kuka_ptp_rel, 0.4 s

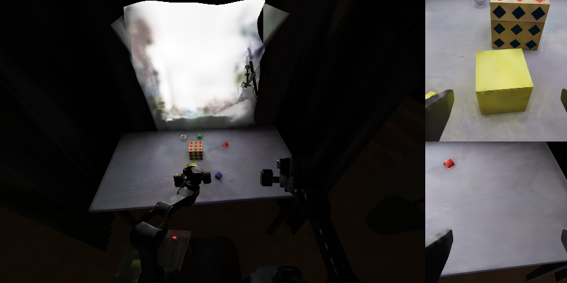R joints 0 69 74 -44 1 1, 351 -256 278, 78 -3 -63, -3 -100 0, 86. L joints -22 108 58 15 -25 -16, 481 131 84, 86 11 -50, 12 -99 0, 86. Camera -50 36 877, 70 -2 -71, -1 -100 1

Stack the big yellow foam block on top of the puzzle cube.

L: PTP_REL {A1 1.85, A2 8.21, A3 4.22, A4 4.77, A5 0.54, A6 0.82}
